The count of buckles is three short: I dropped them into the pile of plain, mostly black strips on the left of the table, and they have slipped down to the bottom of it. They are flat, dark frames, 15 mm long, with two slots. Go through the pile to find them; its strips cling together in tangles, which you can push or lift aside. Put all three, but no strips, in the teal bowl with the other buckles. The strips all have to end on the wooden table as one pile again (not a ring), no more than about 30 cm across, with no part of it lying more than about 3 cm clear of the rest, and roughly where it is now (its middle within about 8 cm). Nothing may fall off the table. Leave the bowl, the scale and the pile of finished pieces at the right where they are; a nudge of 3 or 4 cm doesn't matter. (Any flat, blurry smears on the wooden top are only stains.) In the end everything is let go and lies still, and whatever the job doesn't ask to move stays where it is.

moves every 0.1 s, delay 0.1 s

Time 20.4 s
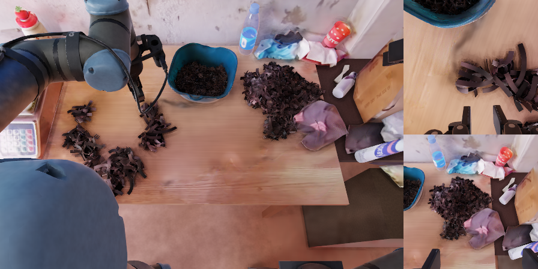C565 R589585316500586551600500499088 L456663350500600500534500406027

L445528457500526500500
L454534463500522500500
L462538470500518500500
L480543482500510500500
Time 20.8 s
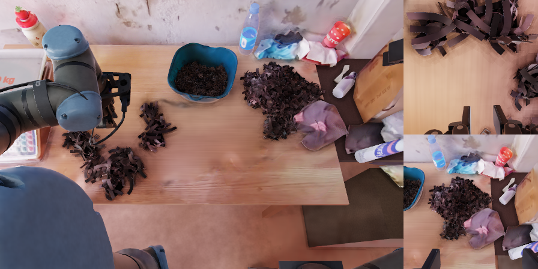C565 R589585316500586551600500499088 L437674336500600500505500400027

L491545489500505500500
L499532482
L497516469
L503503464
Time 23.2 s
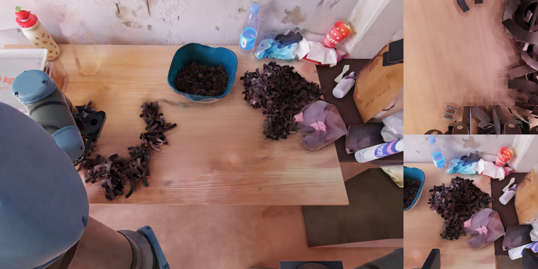C565 R589585316500586551600500499088 L419688326500600500475500403027

L503500522500526500500
L502500512500514500500
L501500505500506500500
hold
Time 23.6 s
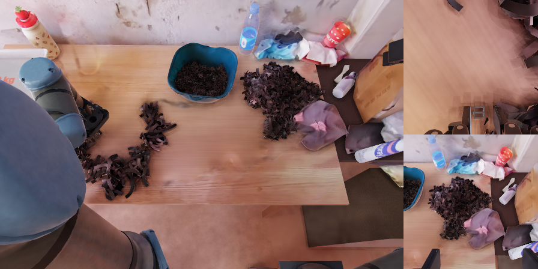C565 R589585316500586551600500499088 L420688333500600500449500414027

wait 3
L502502501500500500493
L504503502500500500493
L504504502500500500493
L502504501
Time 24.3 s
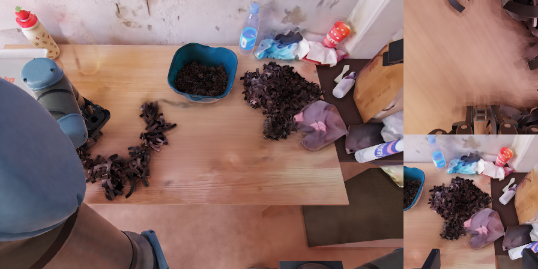C565 R589585316500586551600500499088 L421689333500600500449500414021

L500502500500500500494
L500501500500500500494
L500500500500500500488
L500500500500500500494
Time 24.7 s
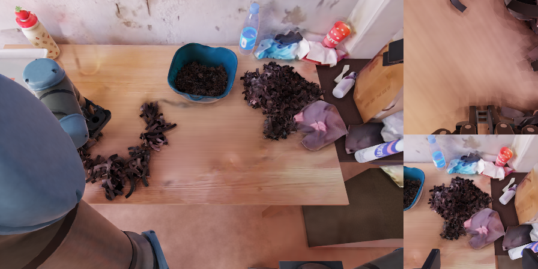C565 R589585316500586551600500499088 L421690334500600500449500414015

L500500500500500500485
L500500500500500500488
L500500500500500500488
L500500500500500500488
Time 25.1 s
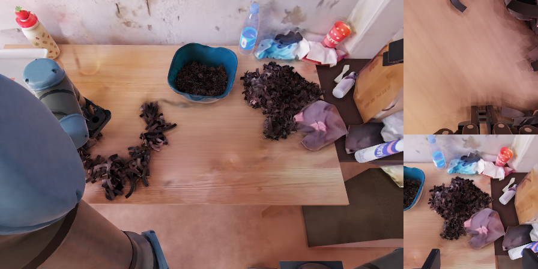C565 R589585316500586551600500499088 L421690334500600500449500414011

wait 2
L500491500
L500482500
L508463506
L517452511
L537454524
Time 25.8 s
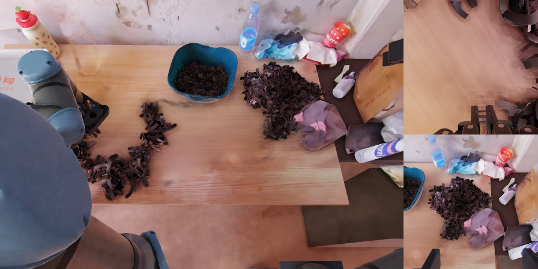C565 R589585316500586551600500499088 L423682334501600499449500414011

L550466531
L561475538
L561476538
L561477538
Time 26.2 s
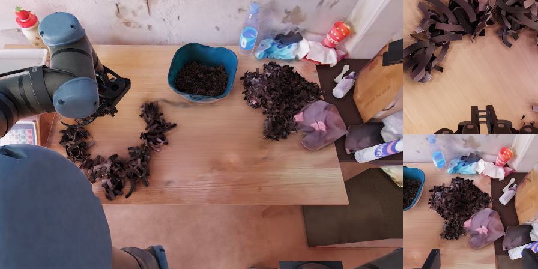C565 R589585316500586551600500499088 L441669345500600500449500414011

L561477538
L561480538500492500490
L562483539500485500490
L562491538500471500490
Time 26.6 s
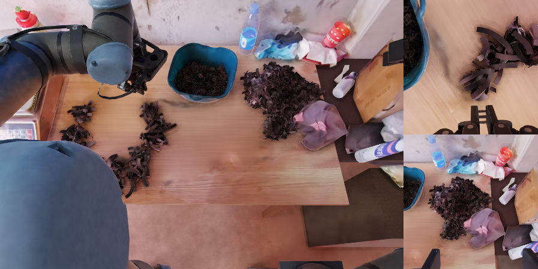C565 R589585316500586551600500499088 L464661359500600500453500412011

L563495539500462500490
L562500538500454500490
L563500539500452500490
L559506536500454500490
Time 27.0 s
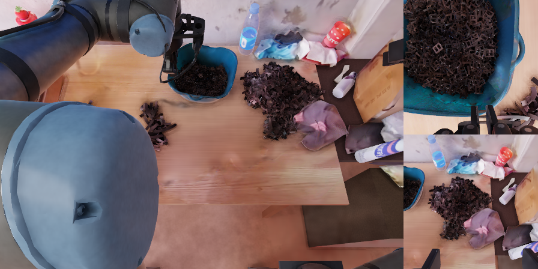C565 R589585316500586551600500499088 L487659372501600500500500400011

L555510534499457500490
L537528523499471500490
L522541514500483501490
L507543503500495501490
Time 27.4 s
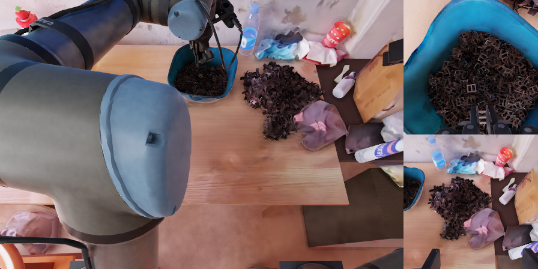C565 R589585316500586551600500499088 L504665383500600500546500411011

L503533501
L500519499
L500512500
L500505499500500500516
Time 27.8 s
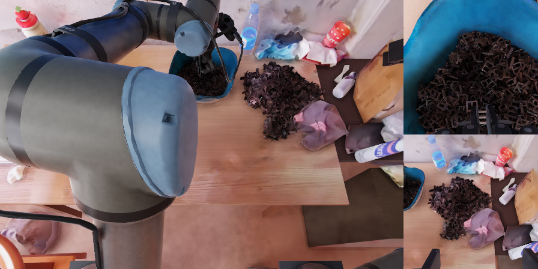C565 R589585316500586551600500499088 L506676384500600500548500413011

L500503499500500500516
L500501499500500500516
L500500500500500500509
hold
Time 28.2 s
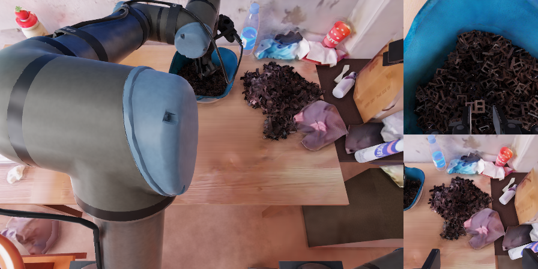C565 R589585316500586551600500499088 L506677384500600500548500413027

hold
hold
L500491500
L500482500
L497459498500499500500
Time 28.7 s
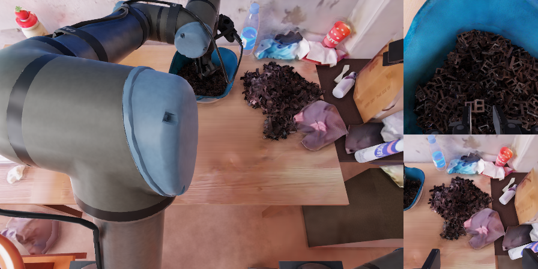C565 R589585316500586551600500499088 L505675383500600500548500413027

L495443495500497500500
L479443481501490500508
L466455468501485500508
L454468455500480500508
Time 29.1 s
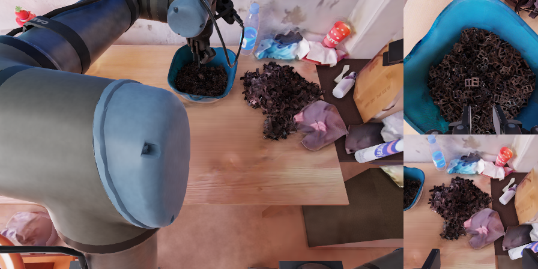C565 R589585316500586551600500499088 L501658379500600500555500416031

L452473453500478500500
L450477450500477500500
L449477450501477500500
L449476450500478500500
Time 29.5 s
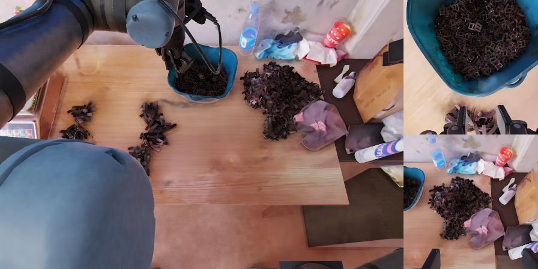C565 R589585316500586551600500499088 L483648362500600500575500434035

L449476451500477499500
L449476451500477499500
L450477451500477500500
L450477450500478500500
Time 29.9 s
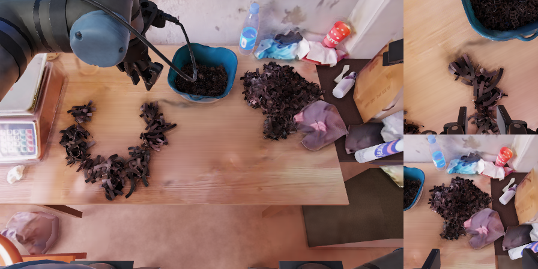C565 R589585316500586551600500499088 L464640345500600500591500458035

L449477450500478500500
L451478452500478500500
L453479453500478500500
L465484465500484500500
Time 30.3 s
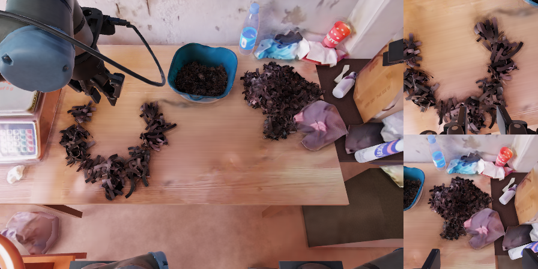C565 R589585316500586551600500499088 L446631327500600500599500485035

L475489475500489500500
L489495490500495500500
L495498495
hold
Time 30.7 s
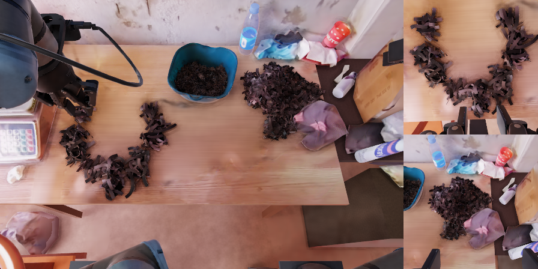C565 R589585316500586551600500499088 L437628319500600500600500498035

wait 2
L500507494
L501514488
L502531473500499500500
L503543463500498500500
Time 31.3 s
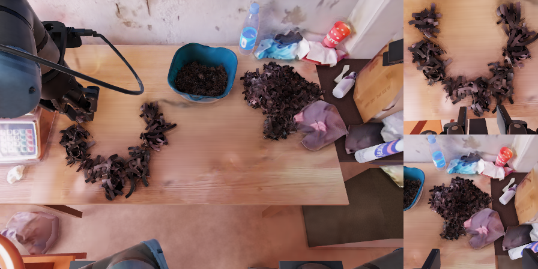C565 R589585316500586551600500499088 L437631316500600500600500499035

L503554454500497500500
L502555453500496501500
L502557452500496501500
L502556452500497500500
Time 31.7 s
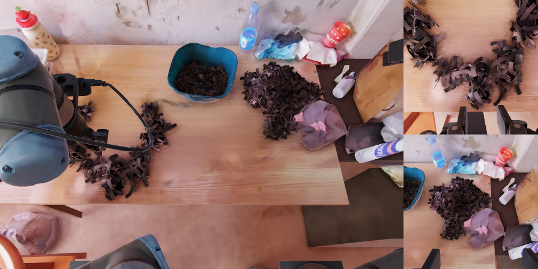C565 R589585316500586551600500499088 L438650300500600500600500503035

L503557452500497500500
L503557453500497500500
L502556467
L501554479
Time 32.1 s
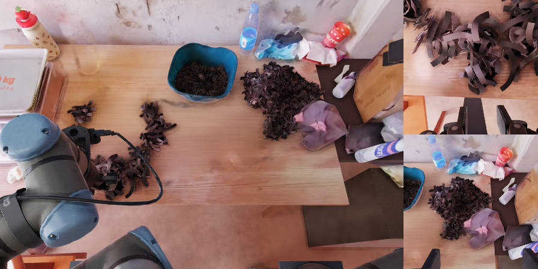C565 R589585316500586551600500499088 L439671283500600500600500507035

L500545496
L500538504
L498521523
L497509535
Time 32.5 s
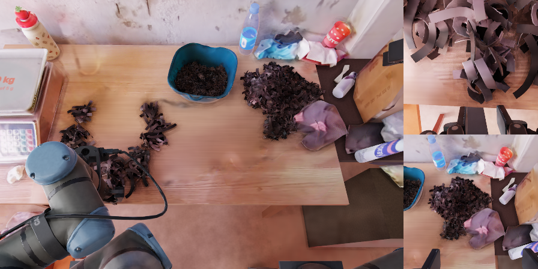C565 R589585316500586551600500499088 L439687282500600500600500507035

L495500545
L495500546
L495500546
L496500546
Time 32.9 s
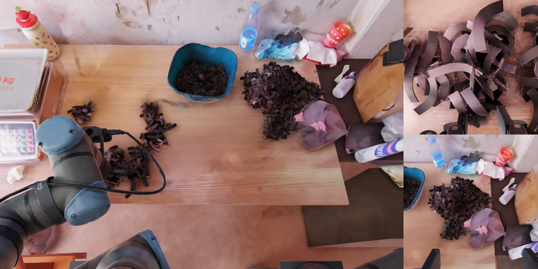C565 R589585316500586551600500499088 L437688297500600500600500507035

L496500544
L496500542
L497489528
L499480514
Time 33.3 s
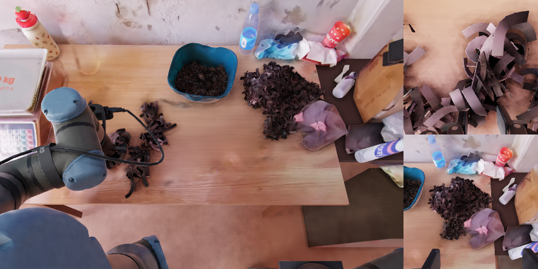C565 R589585316500586551600500499088 L436688312500600500600500507035

L505466500501497500500
L510460495501496500500
L528469481501488500500
L543485471500483500500
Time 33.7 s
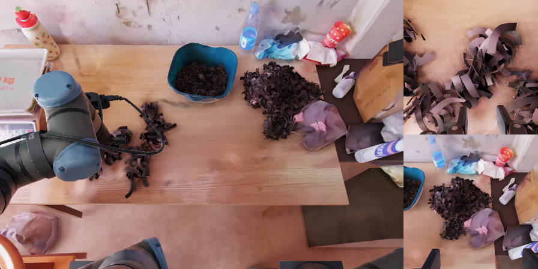C565 R589585316500586551600500499088 L439676312500600500599500512035

L557498461500477500500
L560499459500476500500
L557503460500477500500
L552506463500479500500
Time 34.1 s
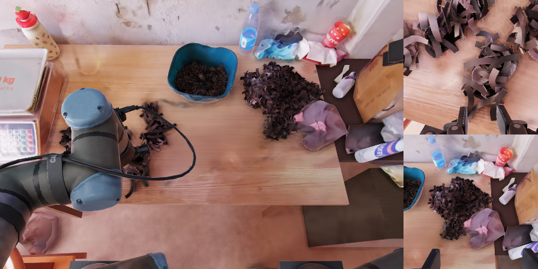C565 R589585316500586551600500499088 L458674298500600500592500538035

L534523476500487500500
L519538487500493500500
L500538504
L493526512
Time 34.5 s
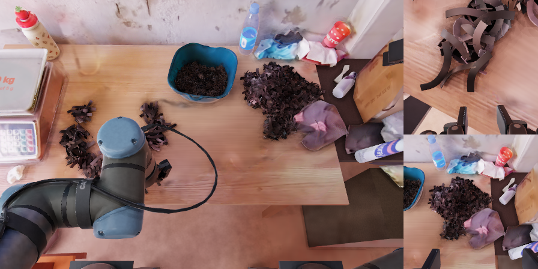C565 R589585316500586551600500499088 L469683290500600500585500552035

L483511526
L479505534
L475500540
L475500539
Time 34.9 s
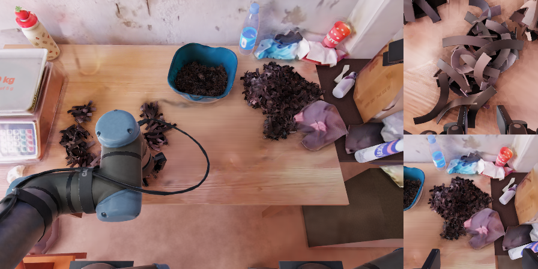C565 R589585316500586551600500499088 L463688299500600500585500553035

L474499539
L474499539
L474500539
L475500539
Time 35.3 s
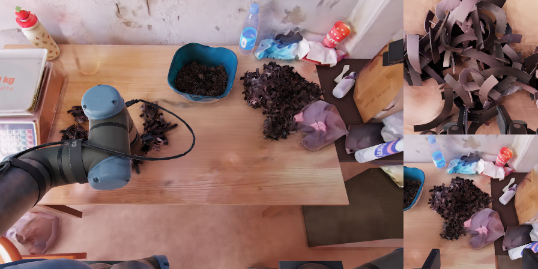C565 R589585316500586551600500499088 L455688314500600500585500553035

L479498533
L483496526
L491497513
L496499506
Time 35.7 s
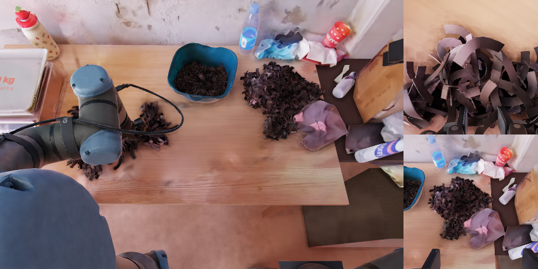C565 R589585316500586551600500499088 L448687325500600500585500553035

hold
hold
L500483501
L500466501
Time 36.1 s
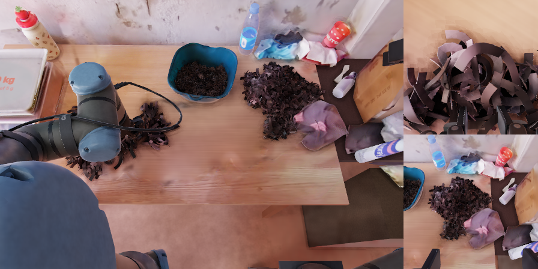C565 R589585316500586551600500499088 L447687325500600500585500553035

L514460501500492500500
L528470500500484500500
L552485500500472500500
L564493500501466500500
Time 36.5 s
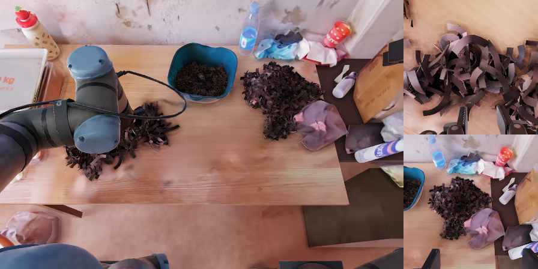C565 R589585316500586551600500499088 L454675325500600499577500563035

L573499500500462500500
L572500500500462500500
L557512500500470500500
L542524499500478500500
